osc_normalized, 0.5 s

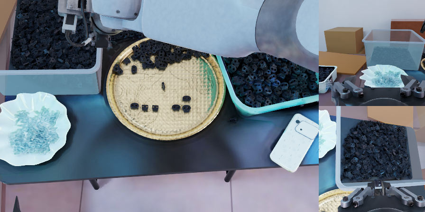R 706 -82 182, 48 17 -86, 86 -31 41, 14. L 416 194 144, 95 -18 -25, -18 -98 2, 90. Camera 165 -58 915, 40 -13 -90, -31 -95 0

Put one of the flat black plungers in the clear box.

[0.382, 0.380, -0.438, 0.067, -0.153, 0.028, 1.00, 0.000, 0.000, 0.000, 0.000, 0.000, 0.000, -1.00]
